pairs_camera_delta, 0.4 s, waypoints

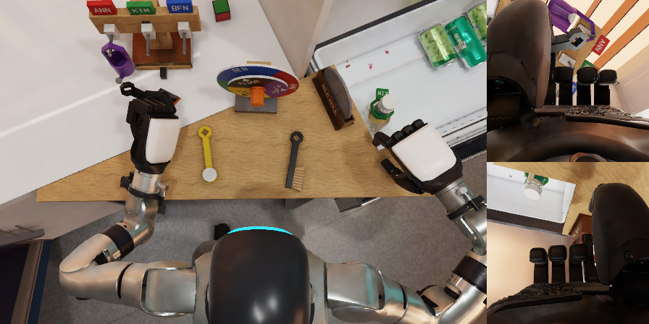R 283 -17 817, -57 -1 82, -48 -80 -35, 36, tips -65 74 187, -70 128 192, -56 85 122, -74 95 116, -93 101 109. L -202 -132 818, -27 -86 43, -73 48 49, 14, tips -24 -78 193, -25 -114 197, -29 -83 134, -49 -87 131, -70 -93 128. Camera 878, 0 -18 -98

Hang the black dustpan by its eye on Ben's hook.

R: position x=+0 y=+0 z=+0 grip=+1 thumb thumb_x=+0 thumb_y=+0 thumb_z=+0 index index_x=+0 index_y=+0 index_z=+0 | L: position x=+48 y=-20 z=-17 rotation rx=+7.8 ry=-12.6 rz=+17.8 grip=-14 thumb thumb_x=+0 thumb_y=+0 thumb_z=+0 index index_x=+0 index_y=+0 index_z=+0
